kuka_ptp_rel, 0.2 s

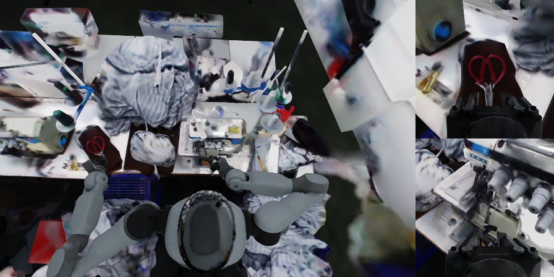R joints -22 41 -59 135 87 -30 60, 335 -16 131, 52 37 -76, 59 -81 1, 27. L joints 134 -40 -74 -110 -88 21 -30, 313 655 102, 56 42 -72, 60 -80 0, 42. Camera 29 3 1348, 33 1 -94, 5 -100 1

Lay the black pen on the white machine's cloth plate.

R: PTP_REL {A1 2.12, A2 6.33, A3 -1.53, A4 -1.54, A5 3.52, A6 0.60, A7 4.89}
R: GRIP(0.0)
L: GRIP(41.6)
